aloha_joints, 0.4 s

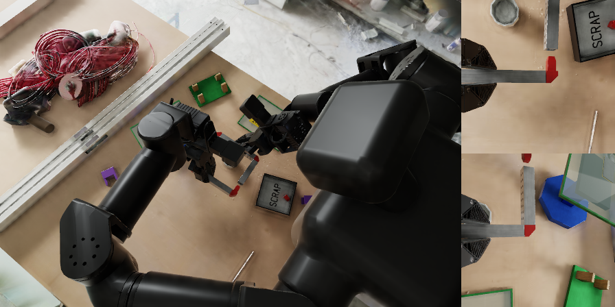R joints -8 -47 51 -138 -91 23 -70, 291 -49 73, 48 24 -84, 8 -97 -24, 18. L joints -86 32 -105 -106 -2 -7 -89, 300 90 106, -26 21 -94, -10 97 24, 18. Camera 137 185 964, 17 -22 -96, -79 -62 0
[-1.497, 0.553, -1.838, -1.842, -0.031, -0.125, -1.552, 0.17, -0.143, -0.813, 0.895, -2.414, -1.581, 0.397, -1.226, 0.17]

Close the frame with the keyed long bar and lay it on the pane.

[-1.522, 0.536, -1.864, -1.834, -0.014, -0.122, -1.533, 0.00, -0.148, -0.808, 0.895, -2.406, -1.584, 0.397, -1.228, 0.00]
